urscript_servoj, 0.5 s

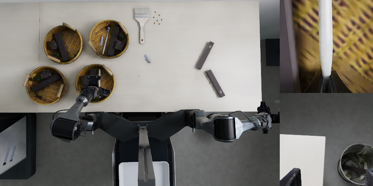R joints -88 84 -47 0 23 0, 7 -663 145, 2 -57 -82, -100 -2 -2, 56. L joints -12 87 -22 0 28 -12, 174 262 23, 6 0 -100, -3 -100 0, 5. Camera 110 2 1146, 4 1 -100, -3 -100 -1
servoj([-1.5433, 1.4587, -0.8155, -0.0022, 0.4001, -0.0022]) # right
rq_move(112) # right
servoj([-0.2149, 1.5112, -0.3798, -0.0059, 0.4971, -0.2016]) # left
rq_move(242) # left

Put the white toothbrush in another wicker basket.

servoj([-1.4951, 1.3987, -0.8514, 0.0032, 0.5823, -0.0016]) # right
rq_move(113) # right
servoj([-0.2202, 1.5142, -0.3740, -0.0200, 0.5002, -0.1963]) # left
rq_move(255) # left
